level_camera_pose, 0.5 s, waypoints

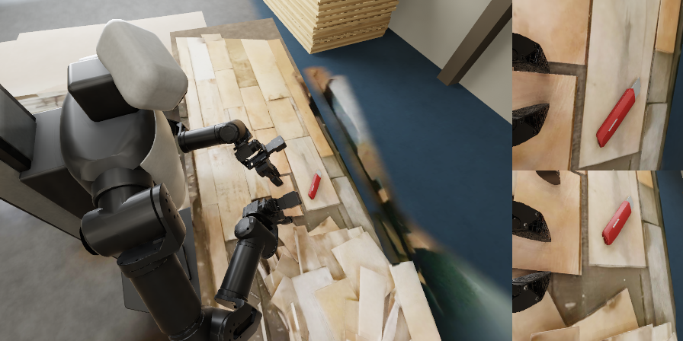R 132 944 408, 51 79 33, 30 20 -93, 41. L 107 948 560, 56 83 0, 24 -16 -96, 41. Camera 970, 0 84 54, 100 0 0
R533736352551579533530520407041 L527737390556583500524484404041

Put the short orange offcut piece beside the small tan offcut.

R537737352550579534531520407039 L531737388556583499523483404040
